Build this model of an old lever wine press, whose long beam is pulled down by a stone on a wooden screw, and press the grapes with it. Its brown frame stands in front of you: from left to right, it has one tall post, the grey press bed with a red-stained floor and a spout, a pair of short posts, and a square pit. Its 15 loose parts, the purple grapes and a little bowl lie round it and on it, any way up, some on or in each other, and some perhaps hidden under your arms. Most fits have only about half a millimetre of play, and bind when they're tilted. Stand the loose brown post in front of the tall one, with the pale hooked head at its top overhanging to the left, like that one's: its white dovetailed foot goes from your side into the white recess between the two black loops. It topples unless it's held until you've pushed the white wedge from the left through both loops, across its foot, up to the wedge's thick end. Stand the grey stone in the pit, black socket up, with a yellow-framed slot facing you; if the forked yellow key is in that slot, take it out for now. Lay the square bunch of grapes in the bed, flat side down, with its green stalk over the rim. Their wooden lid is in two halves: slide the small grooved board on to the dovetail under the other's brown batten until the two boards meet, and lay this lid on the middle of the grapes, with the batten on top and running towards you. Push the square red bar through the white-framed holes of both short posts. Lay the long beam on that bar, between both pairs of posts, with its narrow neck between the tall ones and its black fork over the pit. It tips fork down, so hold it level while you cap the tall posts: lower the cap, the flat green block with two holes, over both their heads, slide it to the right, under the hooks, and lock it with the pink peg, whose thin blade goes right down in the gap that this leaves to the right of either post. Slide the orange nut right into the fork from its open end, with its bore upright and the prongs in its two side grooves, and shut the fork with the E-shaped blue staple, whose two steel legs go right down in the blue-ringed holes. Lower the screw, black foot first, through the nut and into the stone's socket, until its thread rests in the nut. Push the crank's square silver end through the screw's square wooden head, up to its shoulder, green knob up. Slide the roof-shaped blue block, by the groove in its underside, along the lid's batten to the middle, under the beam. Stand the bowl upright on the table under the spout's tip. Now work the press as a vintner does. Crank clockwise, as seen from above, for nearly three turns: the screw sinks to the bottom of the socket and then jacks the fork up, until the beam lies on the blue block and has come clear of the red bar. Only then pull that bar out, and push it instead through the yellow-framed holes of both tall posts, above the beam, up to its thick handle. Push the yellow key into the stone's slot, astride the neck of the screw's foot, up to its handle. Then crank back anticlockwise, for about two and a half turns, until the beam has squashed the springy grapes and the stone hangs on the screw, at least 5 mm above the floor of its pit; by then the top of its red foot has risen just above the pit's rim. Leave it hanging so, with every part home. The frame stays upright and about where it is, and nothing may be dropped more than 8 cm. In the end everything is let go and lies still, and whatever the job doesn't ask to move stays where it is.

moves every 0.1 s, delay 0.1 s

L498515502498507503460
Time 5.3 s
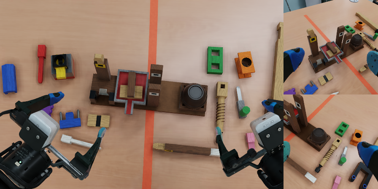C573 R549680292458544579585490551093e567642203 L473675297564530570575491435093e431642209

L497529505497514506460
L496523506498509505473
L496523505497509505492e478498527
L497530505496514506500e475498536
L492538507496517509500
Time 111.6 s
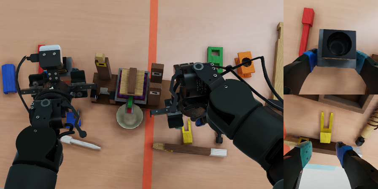C573 R527713299499599486599503515032e559651268 L452722330498573569599492511048e453664245

L498497503
L499498502
L499498502
L499499501
hold
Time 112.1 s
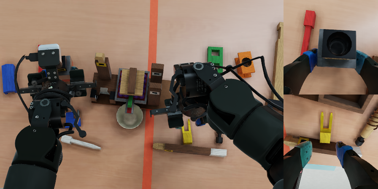C573 R527713299499599486599503515032e559651268 L451721330498572569599492511048e453664245

hold
hold
L501497494503507499490
L502494487505515499490
L500494481505518500490
L500497478504518500490
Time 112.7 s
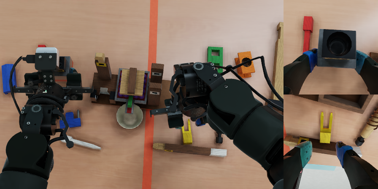C573 R527713299499599486599503515032e560651268 L451719328509567573600492495048e448663240

R495496496505494503516 L502497478504518500490
R489492492509487506516 L503496480505518500490
R484491488510484508509 L505498479504518499490
R483491488510484508500 L506500478503518500490
R485490490510484508500e514498491 L508501477503519500490
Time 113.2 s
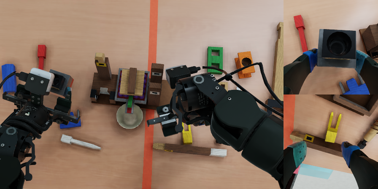C573 R523710298493600498595507530047e564651265 L452716320530561573594494466048e438659234

R485490489510483508500 L509502477503519500490
R485490489510483508500 L508503477503518500490
R484490488510483508500 L507504477503518500490
R485490489510484508500 L507503478503518499490
R484490489510484508500 L507504478503518499490
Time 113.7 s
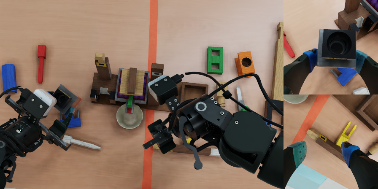C573 R517704294479597514582510556047e570650260 L456715311554555564577499436048e431654232

R484492488510484507500e506503485 L508503479503517500490
R483492487509484507500e505504484 L508502480503517500490
R483493487509485508500 L509501481504518499490e487491512
R484492490510485509500 L508502482504517500490e488491514
R484495488509484508500 L508502482504517501490
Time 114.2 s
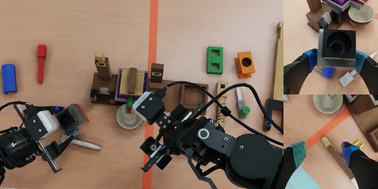C573 R509700290460588525561505579047e573650254 L462715301574550545550505413048e426651236

R483496486509484507500 L510502482504517500490
R483497487510484507500e501504485 L511501484504517499490
R483498486510484507500e500506483 L511501484504517500490
R484501487509486507500 L512501485504517500490
R485502489509486507500 L513501487504517500490
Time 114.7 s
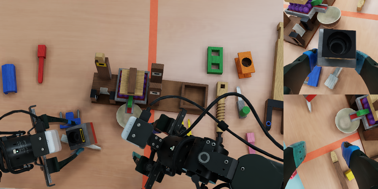C573 R501698285444578528539495592047e574650249 L468715293584548525523512403048e424649241

R484503488509485507500 L516501489504517499490
R484504487509484507500e496506490 L519501490504517499490
R484503489508485506500e494508489 L523504492503514498490
R486503493506489506500 L522506496502510498490
R489502497506492505500 L518506498502506499490
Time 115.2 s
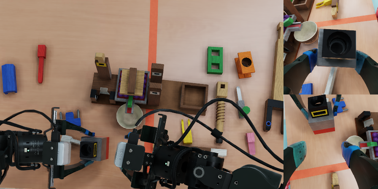C573 R494699281428565524515481597047e573652247 L476716288588547503494518402048e426651246

R490505498504494502500 L510503499
R489506497502495501500 L504501499
R490504499502496501500e490509493 L501502499
R492505499502497501500e490508491 L501502499
R492504500 L502501499
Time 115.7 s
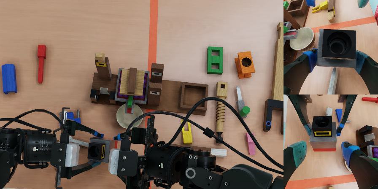C573 R489701281423560521507474596047e570654246 L480717287589546501490520403048e428652248

R493505499500498501500 L502501499
R493504499
R495504499501498500500
R496501500
R498500500e497502496 Le498498504
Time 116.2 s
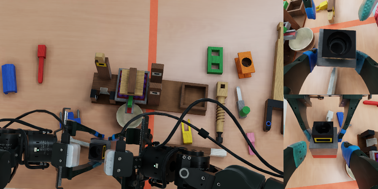C573 R487702281422559520505474596047e568656246 L480717287589546501490520403048e428652248

Re498502495 Le498498504
hold
R499501498 L497500502
L499499502
hold
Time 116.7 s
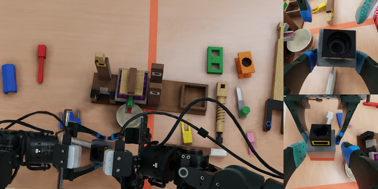C573 R486702281422559520505473596047e567656245 L481718287589546500490520402048e428652249

hold
hold
hold
hold
hold
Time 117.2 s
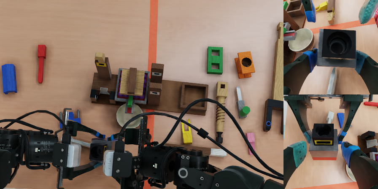C573 R486702281422559520504473596047e566657245 L481717287589546501491520402048e428652249

hold
R495503501
R491506503
R490507503501500501500
R495505503
R497504502
R495503503
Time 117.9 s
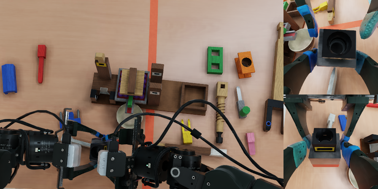C573 R483705281421559520505474596047e563658245 L481717287589546501491520402048e428652249

R494504503
R495503502e493504497
R496503502e493503496
R495503501
R498503501500501500460
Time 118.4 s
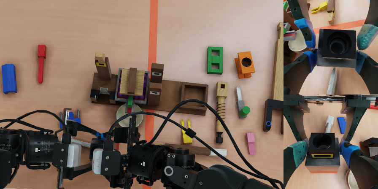C573 R480707282421558520505473596047e561660245 L481717287589546501491520402048e428652249

R500501501500501500460
R500500500500500500466
R500500501500500500468
R500500501500500500468
R500500501500501500468
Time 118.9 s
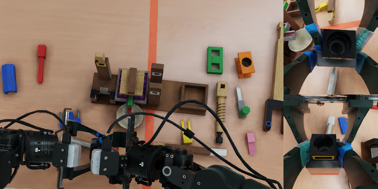C573 R480707282421558520505473596032e560660245 L481717287589546501491520402048e428652249

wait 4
L500500500499500500517
L500500500499500500517
L500501500500500500515
R498496501 L498504498
R498496501 L498503498
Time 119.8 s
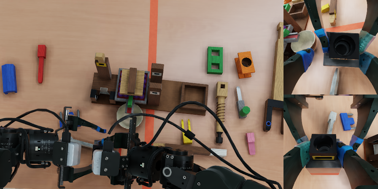C573 R481709282423560520505474596032e560660245 L481716288590544501491521403064e428652249

R498497501 L498503498
R499498501 L499502499
L493499498
L490496498
L490496499
